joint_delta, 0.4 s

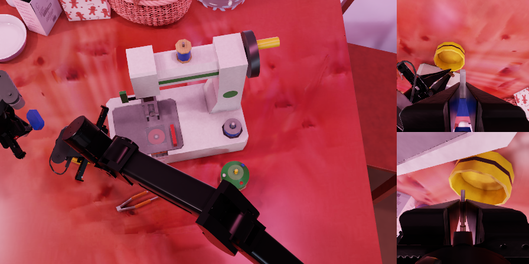R joints 54 146 125 -26 10 -21, 390 214 63, 51 46 -72, -85 40 -35, 7. L joints 10 102 91 -68 23 65, 373 311 163, 23 -35 -91, 83 56 -1, 8. Camera -13 -43 1106, 36 -1 -93, -3 -100 0

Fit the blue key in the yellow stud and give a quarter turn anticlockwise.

R499511474537499499493 L500500500500500500492
